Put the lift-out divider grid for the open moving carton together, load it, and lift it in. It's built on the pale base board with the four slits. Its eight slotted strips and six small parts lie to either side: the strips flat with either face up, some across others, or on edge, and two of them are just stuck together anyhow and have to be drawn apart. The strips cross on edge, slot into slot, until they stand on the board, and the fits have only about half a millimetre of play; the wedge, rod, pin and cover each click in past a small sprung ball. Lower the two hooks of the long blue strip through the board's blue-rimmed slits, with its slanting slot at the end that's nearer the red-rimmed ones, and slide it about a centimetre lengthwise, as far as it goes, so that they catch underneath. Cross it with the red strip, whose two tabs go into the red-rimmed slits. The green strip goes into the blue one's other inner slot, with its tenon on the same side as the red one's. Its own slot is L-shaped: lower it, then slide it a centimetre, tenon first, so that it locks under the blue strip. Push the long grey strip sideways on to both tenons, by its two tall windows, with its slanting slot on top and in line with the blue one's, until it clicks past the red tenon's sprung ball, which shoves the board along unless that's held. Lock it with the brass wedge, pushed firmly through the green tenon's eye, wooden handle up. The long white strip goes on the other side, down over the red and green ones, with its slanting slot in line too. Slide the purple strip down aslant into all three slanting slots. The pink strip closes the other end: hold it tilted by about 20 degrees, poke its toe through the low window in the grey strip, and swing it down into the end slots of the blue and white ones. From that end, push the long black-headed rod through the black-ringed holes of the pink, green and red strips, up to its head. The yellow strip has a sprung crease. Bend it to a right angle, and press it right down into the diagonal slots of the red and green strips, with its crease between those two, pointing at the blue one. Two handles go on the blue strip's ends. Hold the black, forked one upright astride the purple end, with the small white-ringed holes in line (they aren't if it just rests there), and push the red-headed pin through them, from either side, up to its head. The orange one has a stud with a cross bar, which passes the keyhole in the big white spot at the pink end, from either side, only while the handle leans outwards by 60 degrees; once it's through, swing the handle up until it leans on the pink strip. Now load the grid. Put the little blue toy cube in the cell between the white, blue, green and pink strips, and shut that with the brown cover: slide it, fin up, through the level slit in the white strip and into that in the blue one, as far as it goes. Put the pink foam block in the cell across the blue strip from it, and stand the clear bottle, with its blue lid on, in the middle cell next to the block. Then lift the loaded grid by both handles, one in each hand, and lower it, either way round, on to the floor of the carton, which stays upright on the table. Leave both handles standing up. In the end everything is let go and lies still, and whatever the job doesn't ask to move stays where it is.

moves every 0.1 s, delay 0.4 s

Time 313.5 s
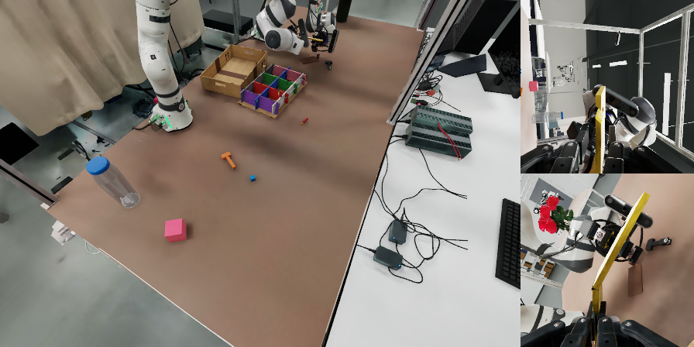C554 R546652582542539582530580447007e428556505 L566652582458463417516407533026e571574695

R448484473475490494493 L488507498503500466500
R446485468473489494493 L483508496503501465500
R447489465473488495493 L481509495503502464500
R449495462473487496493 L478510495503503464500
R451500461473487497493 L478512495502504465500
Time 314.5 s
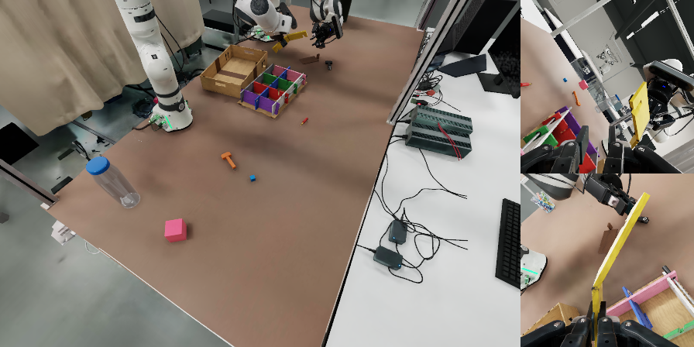C554 R522648566531570564554542427007e405545496 L565657584445497417456417533026e559562696

R473517461476483502493 L472512492500511467500
R478520465476482504493 L473513492500512468500
R483523468477481505493 L474513491500513468500
R490526472477481506493 L476513491499515469500
R497528475477481507493 L478513490499516469500
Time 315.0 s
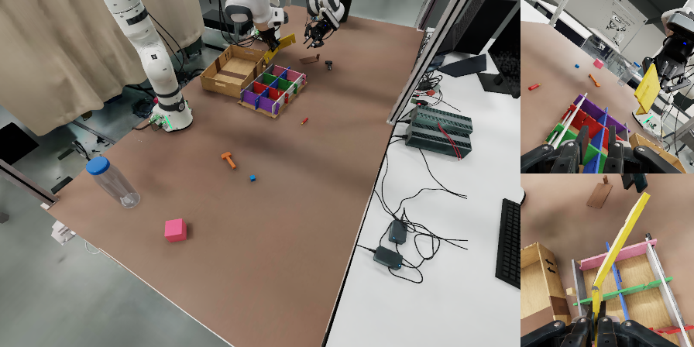C554 R510652552522588543571515432007e395543492 L556659579440520422430441539026e548556694

R508533481477481508493 L481513488499517470500
R518536486478480509493 L482513487499517471500
R528539494482484509493 L484513487498518472500
R536541500485487508493 L486513487498519473500
R533539502490492506493 L483521483499516479500
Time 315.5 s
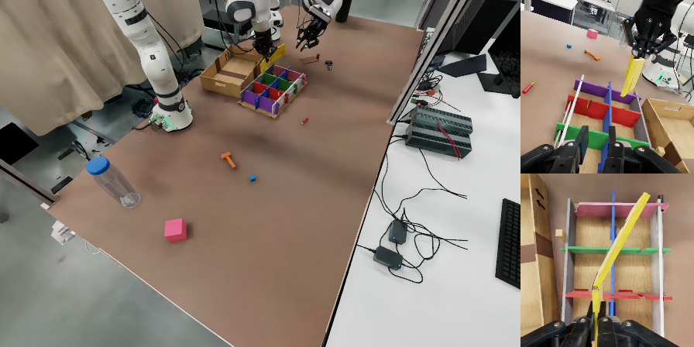C554 R502661541510598517589499454007e397544493 L545662575439545435421473555026e538552693

R528535502494496505493 L479528478499512485500
R520530501497498503493 L484526481499507491500
R515526499498499502493 L491522486500504495500
R513517498 L500517491500503497500
R511511497 L505512493
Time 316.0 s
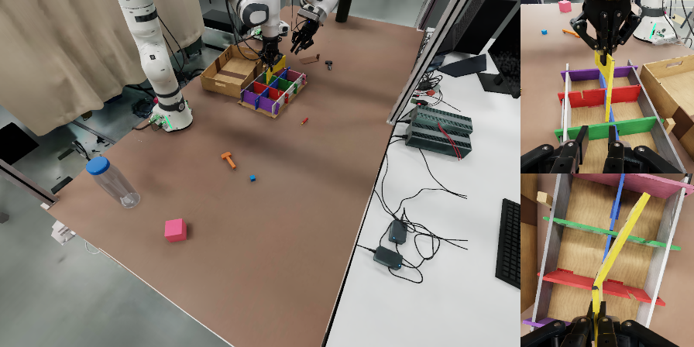C554 R508672540502600502595499468007e410547498 L538665571442561446429495571026e534552691

R511506497 L505510494
R511503497 L504509495
R511503497 L503508496
R510503497 L501506497
R508504497 L500503498
